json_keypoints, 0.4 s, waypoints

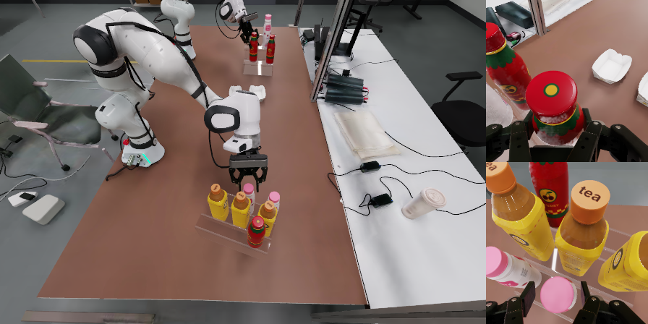R 542 -851 220, 5 -52 -85, -100 -10 0, 62. L 558 308 210, 46 -54 -71, -76 -65 0, 58. Camera 534 -1246 930, -2 59 -80, 100 4 0
{"right": {"points": [536.1, -788.1, 322.6, 583.1, -846.7, 220.5, 501.8, -854.8, 220.5]}, "left": {"points": [503.2, 372.9, 294.4, 528.3, 282.8, 209.8, 587.6, 333.0, 209.6]}}

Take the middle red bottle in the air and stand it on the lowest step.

{"right": {"points": [536.2, -788.0, 322.6, 583.5, -846.7, 220.5, 501.4, -854.9, 220.5]}, "left": {"points": [498.6, 374.2, 286.1, 528.4, 289.8, 200.8, 575.0, 327.1, 201.1]}}
